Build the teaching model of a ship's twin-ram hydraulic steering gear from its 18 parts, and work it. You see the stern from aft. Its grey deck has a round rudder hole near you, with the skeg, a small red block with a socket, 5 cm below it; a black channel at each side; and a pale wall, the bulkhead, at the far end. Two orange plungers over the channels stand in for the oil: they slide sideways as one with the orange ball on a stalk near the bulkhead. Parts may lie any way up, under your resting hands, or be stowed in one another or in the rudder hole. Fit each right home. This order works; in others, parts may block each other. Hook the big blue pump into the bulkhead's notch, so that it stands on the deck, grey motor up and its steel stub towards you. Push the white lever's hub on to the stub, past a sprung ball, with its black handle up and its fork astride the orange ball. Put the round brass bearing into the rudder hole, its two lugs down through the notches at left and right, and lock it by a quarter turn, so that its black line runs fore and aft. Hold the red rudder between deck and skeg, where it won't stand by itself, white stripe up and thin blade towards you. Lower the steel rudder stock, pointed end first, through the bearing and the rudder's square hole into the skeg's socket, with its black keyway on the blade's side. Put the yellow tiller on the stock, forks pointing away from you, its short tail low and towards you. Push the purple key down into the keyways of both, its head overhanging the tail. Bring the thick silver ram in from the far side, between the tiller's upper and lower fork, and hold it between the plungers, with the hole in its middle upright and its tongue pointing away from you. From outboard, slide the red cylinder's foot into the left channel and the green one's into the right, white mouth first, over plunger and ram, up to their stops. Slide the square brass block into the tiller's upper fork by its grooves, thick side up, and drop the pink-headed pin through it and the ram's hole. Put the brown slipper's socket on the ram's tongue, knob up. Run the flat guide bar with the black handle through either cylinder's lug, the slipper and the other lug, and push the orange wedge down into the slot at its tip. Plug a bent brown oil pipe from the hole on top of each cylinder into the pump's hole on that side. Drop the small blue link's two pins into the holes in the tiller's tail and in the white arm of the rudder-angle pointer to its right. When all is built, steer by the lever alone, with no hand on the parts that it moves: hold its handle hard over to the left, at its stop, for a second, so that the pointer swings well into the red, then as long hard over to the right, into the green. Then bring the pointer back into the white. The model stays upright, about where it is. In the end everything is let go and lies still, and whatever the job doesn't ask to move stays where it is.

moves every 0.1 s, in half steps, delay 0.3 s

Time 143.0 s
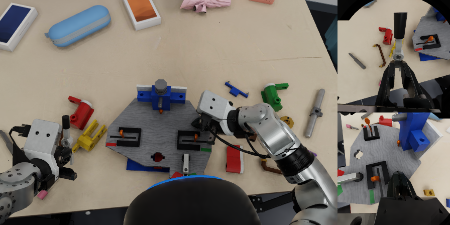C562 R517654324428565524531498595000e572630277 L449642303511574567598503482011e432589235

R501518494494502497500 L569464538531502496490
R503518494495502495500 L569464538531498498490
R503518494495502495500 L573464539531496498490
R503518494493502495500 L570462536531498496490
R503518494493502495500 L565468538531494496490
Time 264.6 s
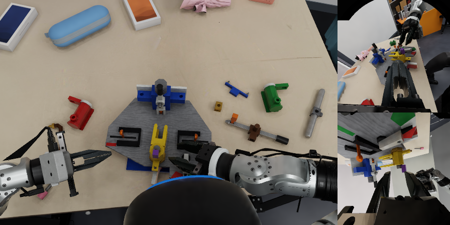C562 R505638301421546540449484416032e584605273 L474630296592519534525538411000e431595249

R518478531484522542500
R522480531484522542500
R524480530486522542500
R526482530486522542500
R528482528486522542500
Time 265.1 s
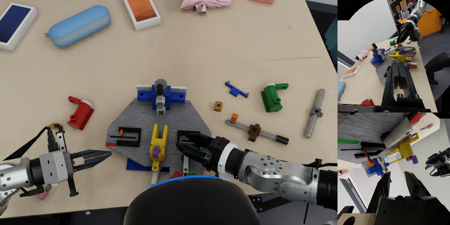C562 R510638308418529549443456431032e586608268 L474630296592519534525538411000e431595249

R528482528486522542500
R532484527486524542500
R532484527488524543500
R537486526488524543500
R537486526488524543500
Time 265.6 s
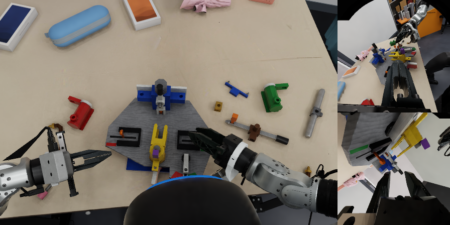C562 R516638313421516559447435447032e587610266 L474630296592519534525538411000e431595249

R539486526488526543500e503522482
R539484526490526543500e503522482
R541480526492524541500
R543478526494524542500
R545486523492526541500
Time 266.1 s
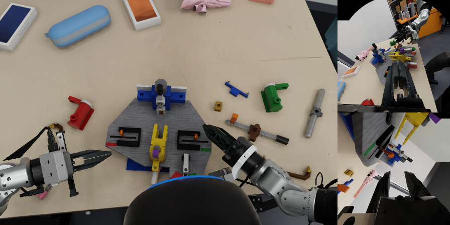C562 R524640317430505571460415467032e588614263 L474630296592519534525538411000e431595249

R545490523492526541500
R547490523492526541500
R547492521492526541500
R548494519492526541500
R548494517492526539500
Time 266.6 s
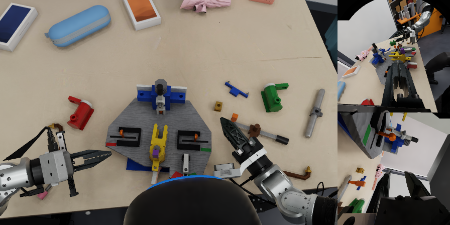C562 R533641321444495583481403482032e588618260 L474630296592519534525538411000e431595249

R548494517492524539500
R548496517492524541500
R548498517492526541500
R550498515492526541500
R550498515494526540500
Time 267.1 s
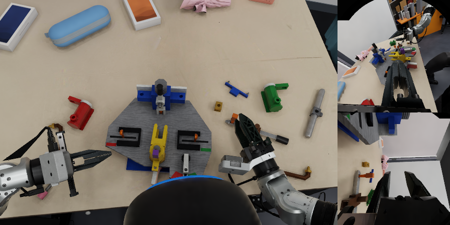C562 R543643324463491592507400493032e588621257 L474630296592519534525538411000e431595249

R550500515494526540500
R551502513494526540500
R553502512492526539500
R553502512492526539500
R551504513494526542500e495518481
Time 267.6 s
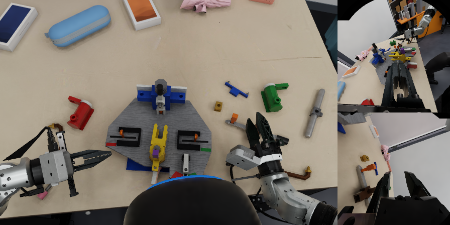C562 R553646326483492598535406499032e587624255 L474630296592519534525538411000e431595249

R551506511494526542500e495520481
R553504512494526540500
R555502512495526538500
R553508512492526539500
R551510509492526539500
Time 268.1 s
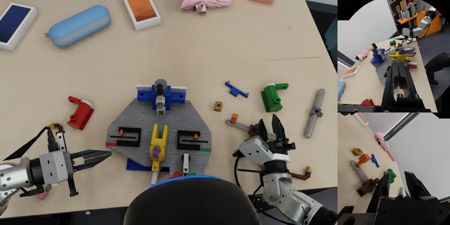C562 R563651328503499600560420497032e586627251 L474630296592519534525538411000e431595249

R551510507492526539500
R551512507492526539500
R551514507492526539500
R552514505492526539500
R552514505492526539500
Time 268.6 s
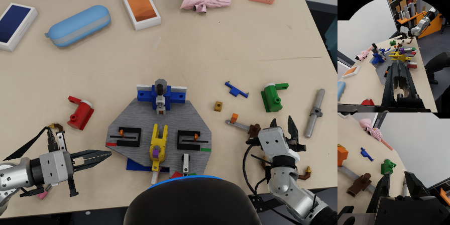C562 R573655329520510598579440490032e585629249 L474630296592519534525538411000e431595249

R550514505492526539500
R550516505492526539500
R548516505492526539500
R548516505492526539500
R532508505494518525500
